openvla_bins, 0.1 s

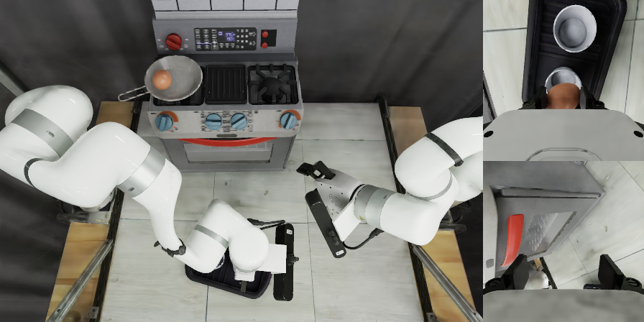R 165 49 779, -54 -22 82, 45 74 49, 81. L 9 285 857, -2 42 91, 9 -90 42, 49. Camera 984, 1 -43 -90

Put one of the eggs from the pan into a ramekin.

128 128 128 128 128 128 234 128 130 133 128 127 130 121
